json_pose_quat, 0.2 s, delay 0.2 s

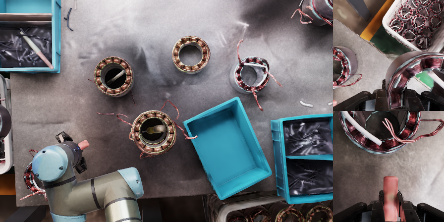R 426 -55 72, -1 -1 -100, 85 53 -1, 21. L 481 149 175, 0 0 -100, 77 64 0, 22. Camera 560 -254 1158, -1 -8 -100, 0 -100 8
{"right": {"position": [0.426, -0.055, 0.072], "rotation": [0.002, -0.485, -0.875, 0.004], "gripper": 0.021}, "left": {"position": [0.481, 0.149, 0.175], "rotation": [0.001, 0.424, 0.906, -0.001], "gripper": 0.022}}

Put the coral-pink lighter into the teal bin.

{"right": {"position": [0.397, -0.127, 0.162], "rotation": [0.002, -0.409, -0.913, 0.002], "gripper": 0.000}, "left": {"position": [0.474, 0.126, 0.174], "gripper": 0.000}}
